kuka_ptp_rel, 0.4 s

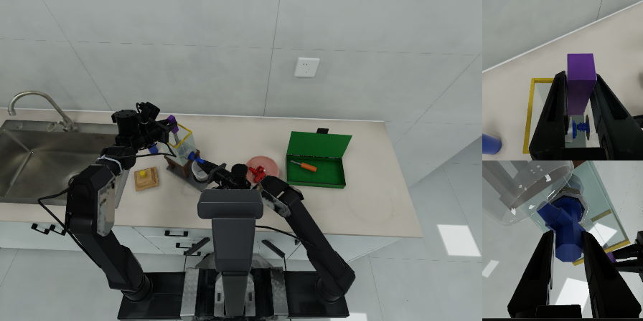R joints 46 142 -75 -74 10 -154, 410 132 138, 56 83 2, -70 46 55, 20. L joints -5 96 -77 -5 -27 10, 469 223 313, 78 -51 -36, -55 -84 2, 18. Camera -95 -14 981, 52 -1 -85, 0 -100 1

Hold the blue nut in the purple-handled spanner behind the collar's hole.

R: GRIP(0.0)
L: PTP_REL {A1 -0.03, A2 0.15, A3 0.22, A4 -0.36, A5 0.02, A6 0.00}
L: GRIP(0.0)
